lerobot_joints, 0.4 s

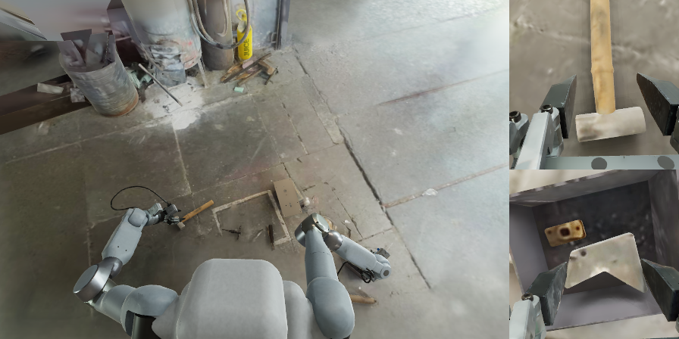R joints -9 86 156 81 -116 -18 -52, 208 -563 48, 11 -13 -99, -74 -67 0, 65. L joints 48 -37 8 -57 -18 1 47, 446 383 86, 32 -45 -83, -82 -57 0, 52. Camera 51 -34 1462, 44 2 -90, 2 -100 -1
{"right_j1.pos": -8.9, "right_j2.pos": 85.9, "right_j3.pos": 156.1, "right_j4.pos": 81.4, "right_j5.pos": -116.4, "right_j6.pos": -17.8, "right_j7.pos": -52.3, "right_grip.pos": 64, "left_j1.pos": 47.9, "left_j2.pos": -37.4, "left_j3.pos": 8.2, "left_j4.pos": -57.5, "left_j5.pos": -18.0, "left_j6.pos": 0.8, "left_j7.pos": 47.1, "left_grip.pos": 51}

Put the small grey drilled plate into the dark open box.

{"right_j1.pos": -11.7, "right_j2.pos": 85.8, "right_j3.pos": 155.8, "right_j4.pos": 77.6, "right_j5.pos": -113.8, "right_j6.pos": -18.6, "right_j7.pos": -50.5, "right_grip.pos": 50, "left_j1.pos": 47.9, "left_j2.pos": -37.4, "left_j3.pos": 8.2, "left_j4.pos": -57.5, "left_j5.pos": -18.0, "left_j6.pos": 0.8, "left_j7.pos": 47.1, "left_grip.pos": 52}
